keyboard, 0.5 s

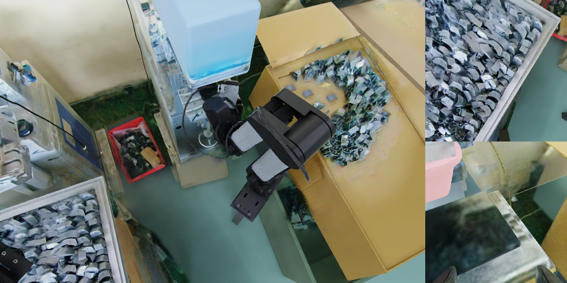R 49 759 482, 6 40 91, 100 2 -7, 46. L -366 512 -34, -35 90 27, 60 0 80, 98. Camera 808, 1 92 39, 100 -1 0

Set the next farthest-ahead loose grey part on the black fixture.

R> d71 f14 w9 k2 e14 j1
